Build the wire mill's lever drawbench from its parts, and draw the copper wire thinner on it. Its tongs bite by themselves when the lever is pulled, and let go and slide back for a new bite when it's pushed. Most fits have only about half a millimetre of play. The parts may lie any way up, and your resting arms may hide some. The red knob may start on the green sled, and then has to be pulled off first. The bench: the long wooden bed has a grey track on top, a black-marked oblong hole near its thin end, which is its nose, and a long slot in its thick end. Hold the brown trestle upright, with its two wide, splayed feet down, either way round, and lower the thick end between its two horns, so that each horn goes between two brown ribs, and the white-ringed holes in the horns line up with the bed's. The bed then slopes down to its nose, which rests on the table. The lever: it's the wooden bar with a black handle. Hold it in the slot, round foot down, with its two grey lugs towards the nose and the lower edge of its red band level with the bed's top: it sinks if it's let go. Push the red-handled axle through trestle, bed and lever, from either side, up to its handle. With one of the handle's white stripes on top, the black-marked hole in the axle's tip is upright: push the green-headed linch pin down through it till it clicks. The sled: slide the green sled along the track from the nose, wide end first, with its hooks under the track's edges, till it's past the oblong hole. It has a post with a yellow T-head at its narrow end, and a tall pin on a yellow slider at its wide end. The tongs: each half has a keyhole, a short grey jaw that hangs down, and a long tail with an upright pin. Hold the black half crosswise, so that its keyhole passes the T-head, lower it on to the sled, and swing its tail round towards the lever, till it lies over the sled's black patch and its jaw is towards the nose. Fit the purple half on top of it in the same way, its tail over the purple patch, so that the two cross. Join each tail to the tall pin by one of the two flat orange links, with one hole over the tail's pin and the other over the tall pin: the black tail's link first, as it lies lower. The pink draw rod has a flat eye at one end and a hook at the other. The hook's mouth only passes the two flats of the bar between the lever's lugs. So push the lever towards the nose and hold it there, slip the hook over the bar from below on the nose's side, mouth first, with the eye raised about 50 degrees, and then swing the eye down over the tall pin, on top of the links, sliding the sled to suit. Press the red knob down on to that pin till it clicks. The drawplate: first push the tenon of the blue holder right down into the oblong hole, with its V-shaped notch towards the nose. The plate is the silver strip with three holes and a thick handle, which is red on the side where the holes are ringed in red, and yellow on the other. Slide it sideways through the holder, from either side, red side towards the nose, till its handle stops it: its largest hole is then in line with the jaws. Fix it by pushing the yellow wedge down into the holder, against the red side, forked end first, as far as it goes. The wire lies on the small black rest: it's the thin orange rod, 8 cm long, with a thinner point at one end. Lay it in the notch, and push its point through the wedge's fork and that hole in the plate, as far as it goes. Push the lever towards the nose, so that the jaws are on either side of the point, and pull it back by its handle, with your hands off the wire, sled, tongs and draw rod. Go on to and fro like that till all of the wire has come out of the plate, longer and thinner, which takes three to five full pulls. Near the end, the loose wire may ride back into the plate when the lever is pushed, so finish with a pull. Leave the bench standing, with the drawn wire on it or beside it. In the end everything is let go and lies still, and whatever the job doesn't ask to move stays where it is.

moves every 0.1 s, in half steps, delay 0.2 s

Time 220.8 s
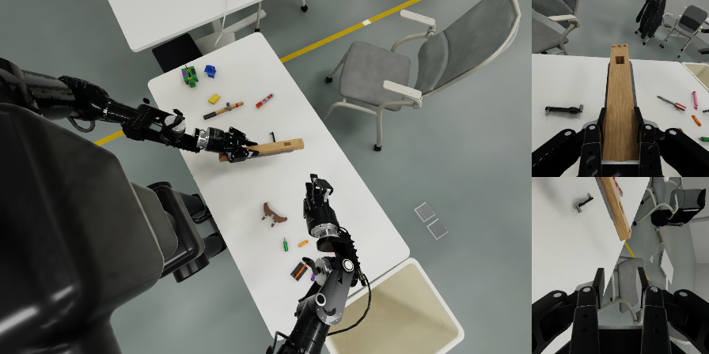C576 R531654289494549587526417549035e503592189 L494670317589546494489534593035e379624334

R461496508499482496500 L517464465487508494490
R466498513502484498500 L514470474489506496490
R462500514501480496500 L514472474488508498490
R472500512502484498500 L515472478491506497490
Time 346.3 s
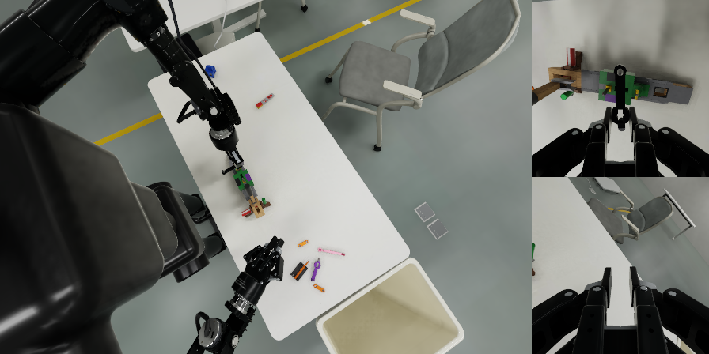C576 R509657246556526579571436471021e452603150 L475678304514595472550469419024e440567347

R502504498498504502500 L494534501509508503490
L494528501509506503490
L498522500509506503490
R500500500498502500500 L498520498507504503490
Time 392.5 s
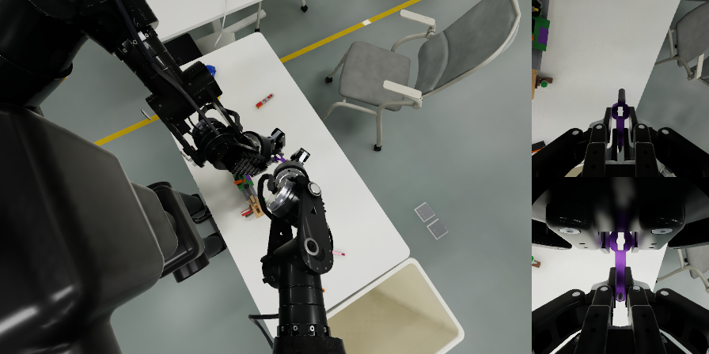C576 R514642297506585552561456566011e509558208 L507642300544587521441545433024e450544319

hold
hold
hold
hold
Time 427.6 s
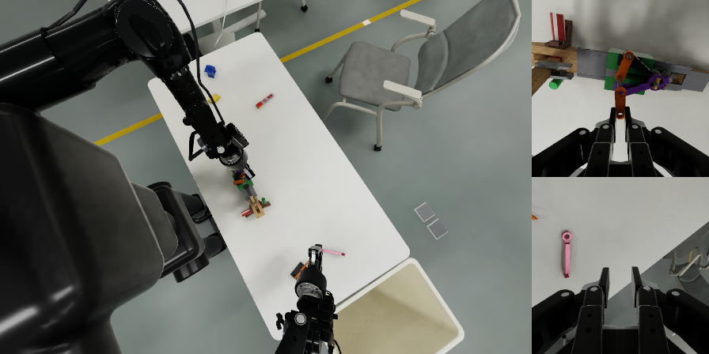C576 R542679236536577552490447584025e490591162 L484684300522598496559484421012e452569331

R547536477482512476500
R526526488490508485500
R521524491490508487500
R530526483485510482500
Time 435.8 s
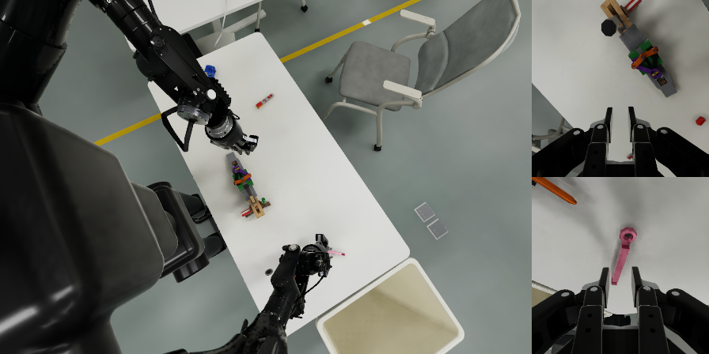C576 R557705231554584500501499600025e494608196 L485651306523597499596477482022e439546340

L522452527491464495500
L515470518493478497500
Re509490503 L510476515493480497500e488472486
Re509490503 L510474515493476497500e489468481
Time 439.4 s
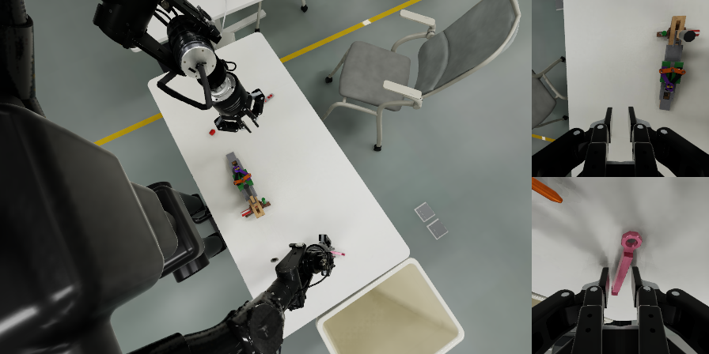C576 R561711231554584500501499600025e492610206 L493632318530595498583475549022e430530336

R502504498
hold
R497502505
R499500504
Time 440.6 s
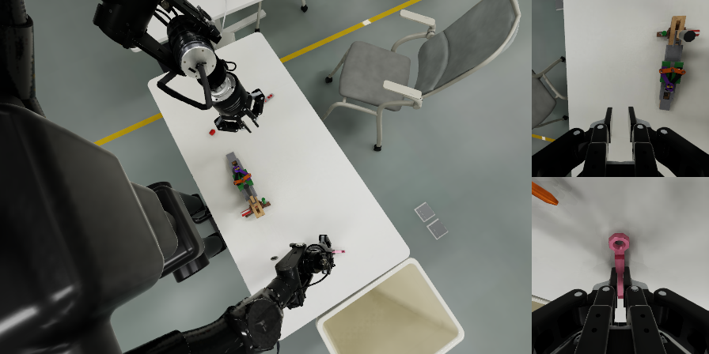C576 R561712231554584501500499600008e492610208 L493632318530595498583475549022e430530336

hold
hold
hold
R498484500
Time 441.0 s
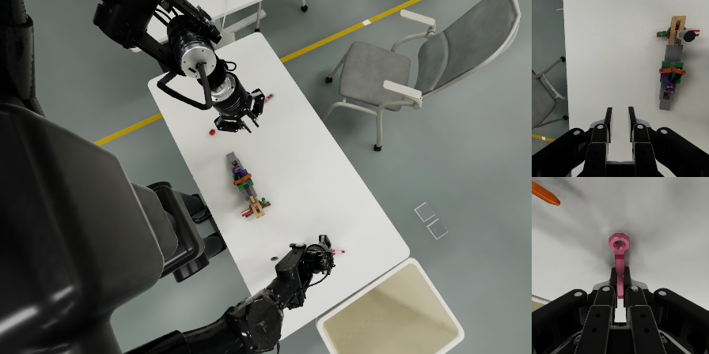C576 R561712231554584501500499600008e492610207 L493632318530595498583475549022e430530336

R496466501
R474454500500504500493
R450452502
R432470506502502500493
R430486503502502500493
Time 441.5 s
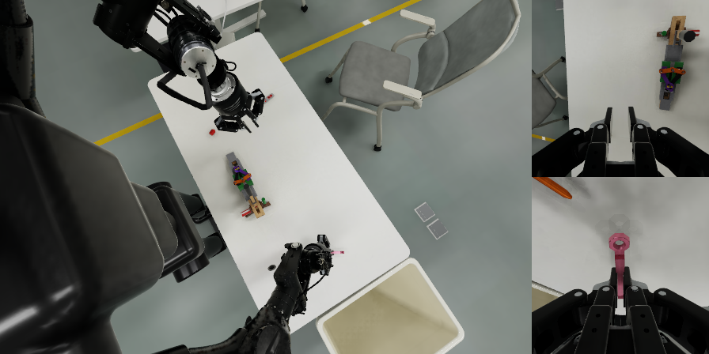C576 R559706231554584499502500600008e496607199 L493632318530595498583475549022e430530336

R448496504e523468505
R456496507500500500493e526468526
R455500511
R454504515500500500493
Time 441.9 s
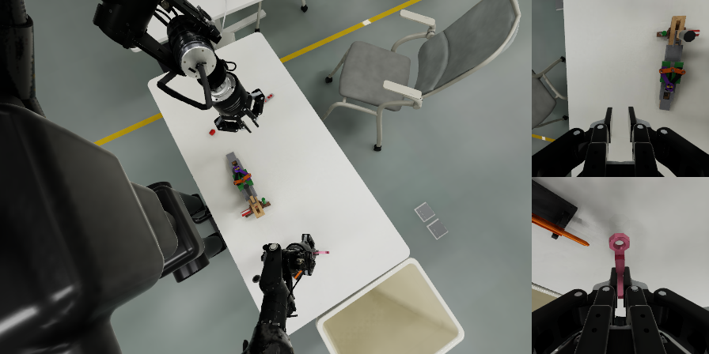C576 R544703231553585499505499600008e499601194 L493632318530595498583475549022e430530336

R462514514e502500530
R472518514
R475520512
R479520505
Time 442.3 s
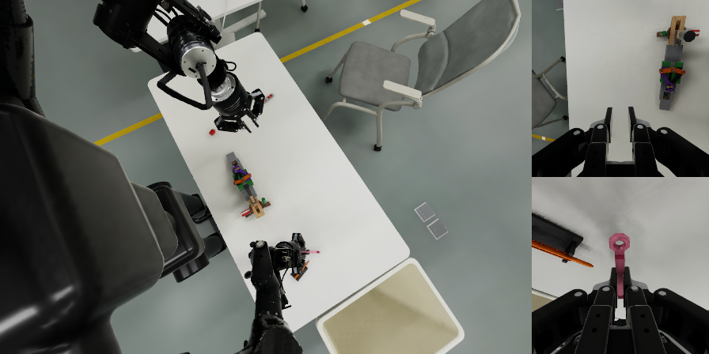C576 R536704232554584497506499600008e501599198 L493632318530595498583475549022e430530336

R482516505500502500493
R484512504e500502524
R489508506e504494526
R501504510
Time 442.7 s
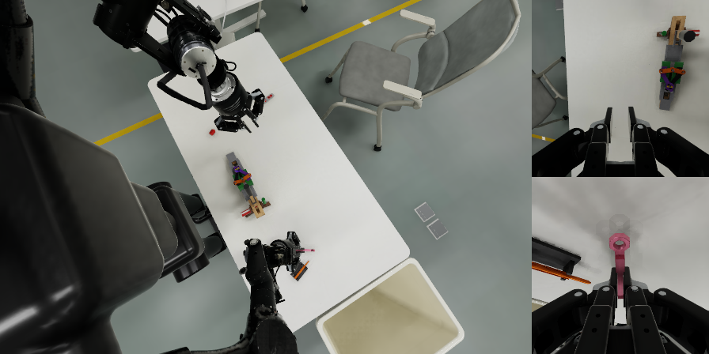C576 R532708233553584497507499600008e499602200 L493632318530595498583475549022e430530336

R503508510
R501510504
R496512503
R498512502
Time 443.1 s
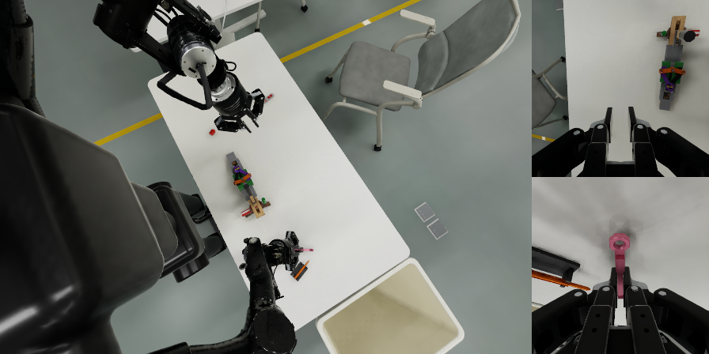C576 R531710233554584497507499600008e499602203 L493632318530595498583475549022e430530336

R496508503e500498516
R497502505e502494516
R501498508
R501500506
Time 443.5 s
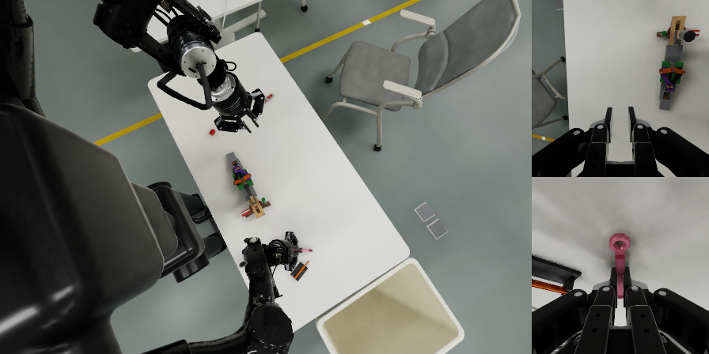C576 R531712233554584497507499600008e498603205 L493632318530595498583475549022e430530336

R499500504
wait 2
R500500502500500500514
R500500502500500500509
R500500500500500500506
hold
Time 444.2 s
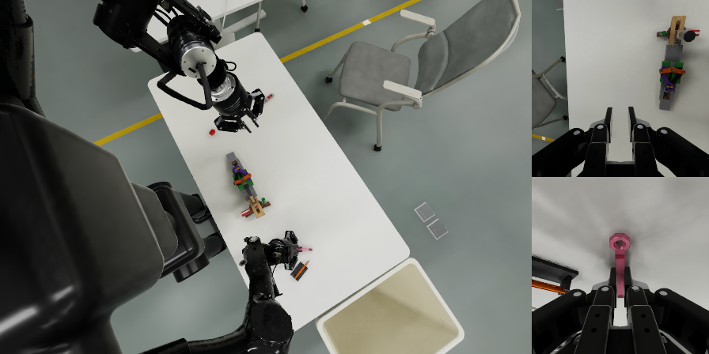C576 R531712234554584497507499600013e499603205 L493632318530595498583475549022e430530336

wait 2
R504500499500500512500
R508500499502500526500
R520496497502502530500
R521496495502502528500
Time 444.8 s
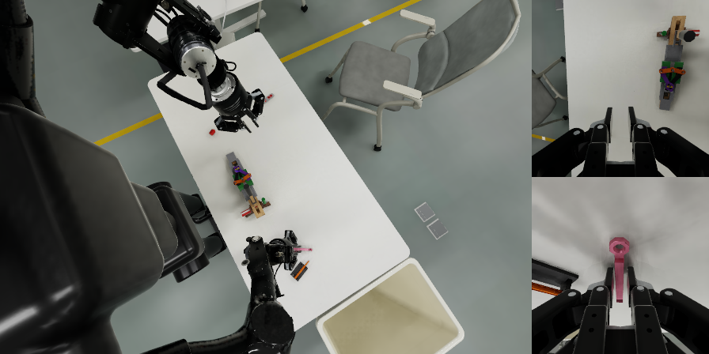C576 R530712234547588498506499600016e499601205 L493632318530595498583475549022e430530336

R522496497502502526500e513476508
R520496497502502528500e509482517
R522494501502500528500
R519496503502502528500
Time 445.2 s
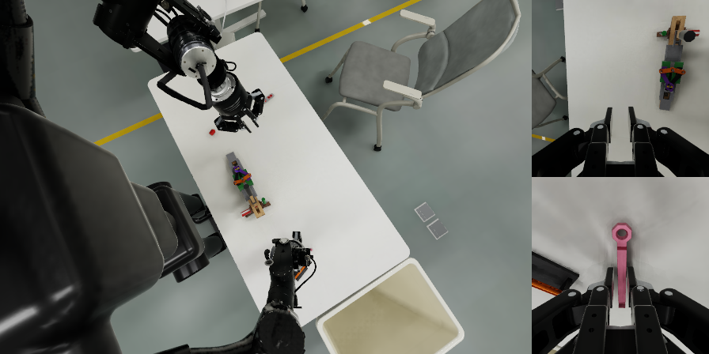C576 R531712233529596499507499600016e502597204 L493632318530595498583475549022e430530336

R513498504502502514500
R505502503
R494504501
R496502501
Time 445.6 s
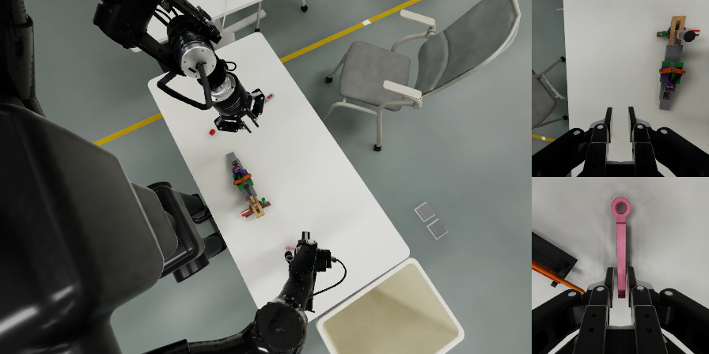C576 R535711233512599500508499600016e502597207 L493632318530595498583475549022e430530336

hold
hold
hold
R498500500500500500484
R498500502500500500484
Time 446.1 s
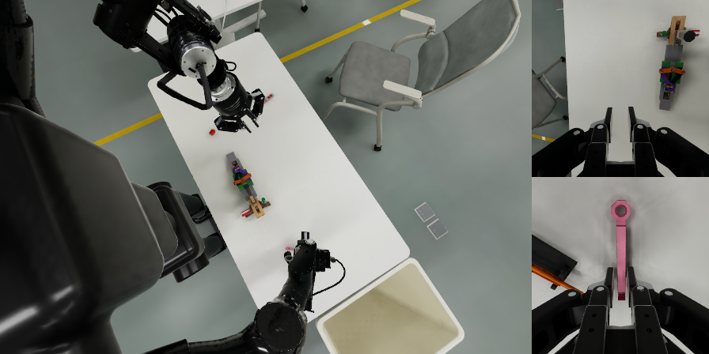C576 R535712233512599500508499600016e502597207 L493632318530595498583475549022e430530336

R500500500500500500493
R500500500500500500493
R500500500500500500493
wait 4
R500482500 L510502484
R500464500 L520504469
R503448510506506501493 L522510470
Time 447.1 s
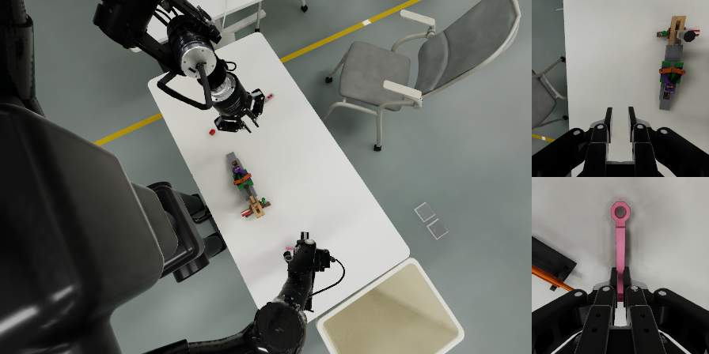C576 R534712233512599500508499600008e502597207 L493632318530595498583475549022e430530336

R501442518513514504493 L515514480e525500468
R492440529517518506493 L508512489e520496469
R488442538517520506493e518448483 L509504493
R488450540515518506493e513454494 L508502497
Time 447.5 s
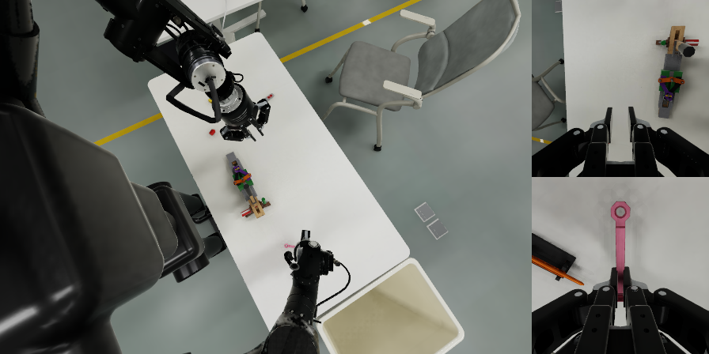C576 R533703236509599504512495599008e506589202 L496634312530595497583476550022e434531331

R490452544513514504493 L504502497
R485452549515516504493 Le504494483
R480450554515516506493 Le505492481
R488468530509508505493e505472507
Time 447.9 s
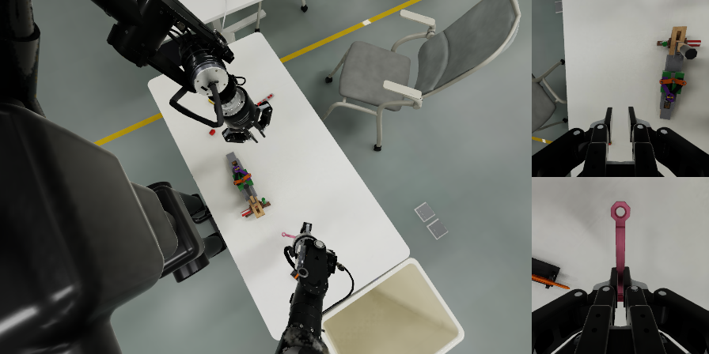C576 R529692246506599515527484595008e508581200 L497634311530595498583475549022e436530328

R489470532509508503493e506472513
R483462547509510505493
R477454562513512506493
R487472536509508503493
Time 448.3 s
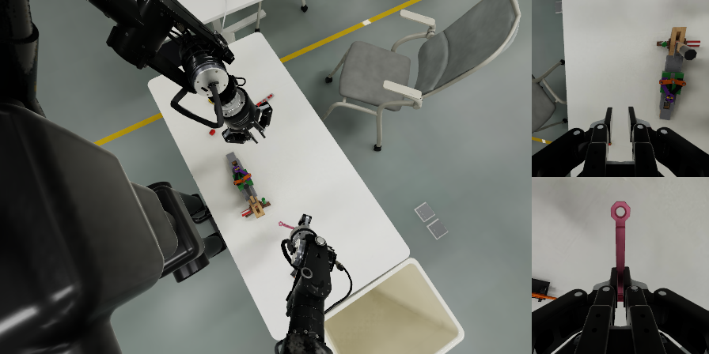C576 R526686252504598521535479591008e509576200 L497634311530595498583475549022e436529327

R485474535507508505493
R481466545509512507493e503474520 Le502496488
R477458560513512508493e502470524 Le502496488
R487472536507504503493
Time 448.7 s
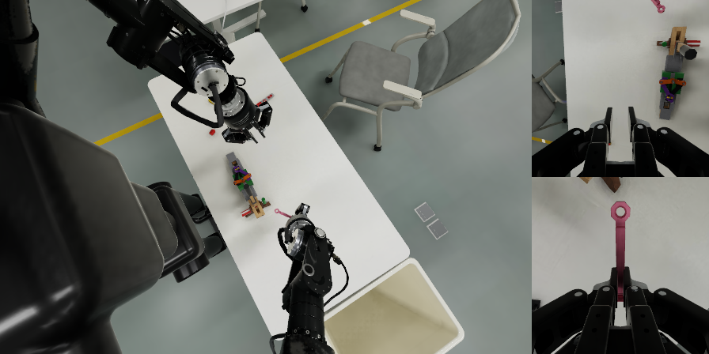C576 R521678263501596528544474586008e510573201 L497635311530595498583475549022e436529326

R486474539507506503493
R477466550509512507493
R473460561511512508493
R483476537507506505493e499482520
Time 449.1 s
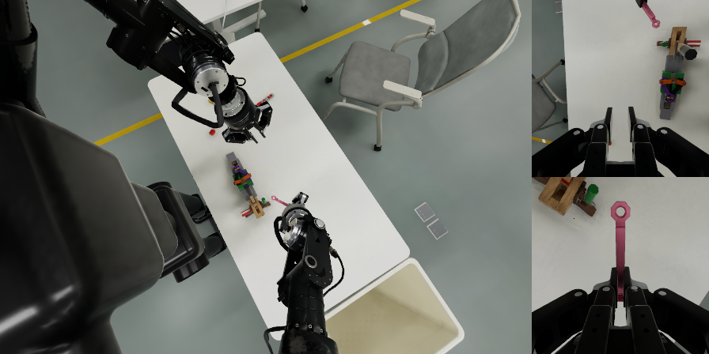C576 R518672272500594534551471581008e510569204 L497634311530595498583475549022e436529325

R481476537507506507493e499482522
R479466550509510507493
R475460562511512508493
R482476539507506507493
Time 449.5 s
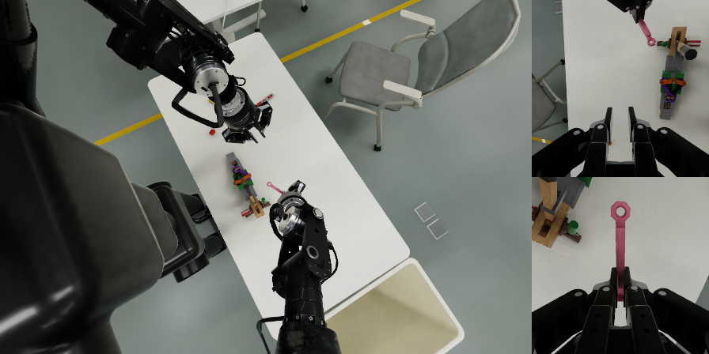C576 R514666281497592540559469575008e510567207 L497634311530595498583475549022e436529325

R482476539507506507493
R479470550510512511493
R473462561514514512493
R485478537507508507493e496492517
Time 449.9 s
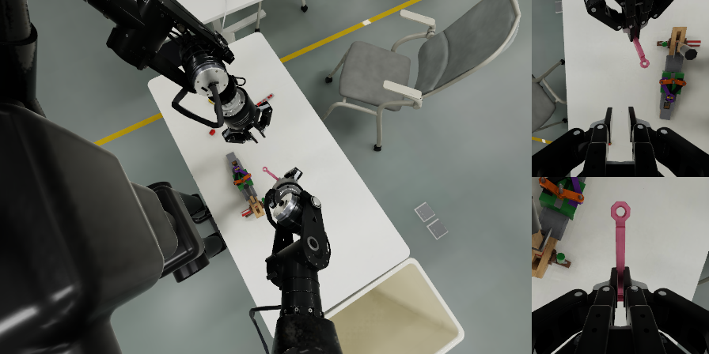C576 R509660290494589546566469568008e510567209 L497635311530595498583475549022e436529325

R482482531507508509493e498492516
R486476539509510509493
R484474539509510509493
R487480532507508509493
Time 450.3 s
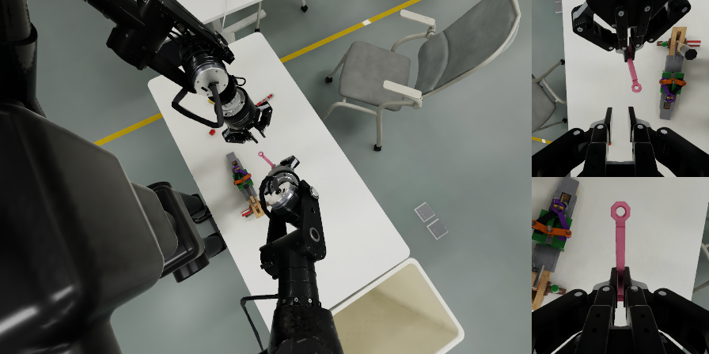C576 R506655298492585551573469562008e509566212 L497635311530595498583475549022e436529325

R491490520505506505493
R494492515505506505493
R492492515505506509493
R492492515505506509493
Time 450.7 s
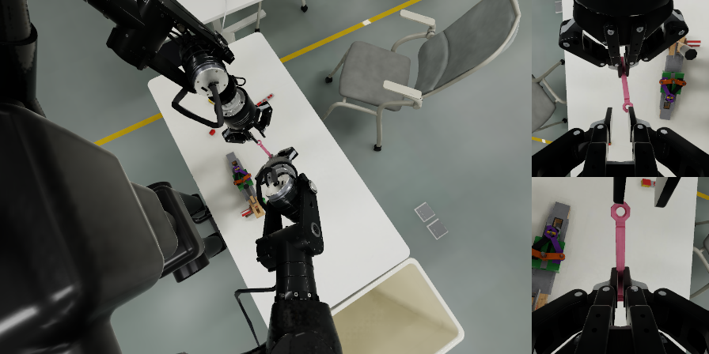C576 R504651304491582557578470555008e509567213 L497635311530595498583475549022e436529325

R494494511505506507493
R494492511505506505493
R494494511505504505493
R496494511503504506493
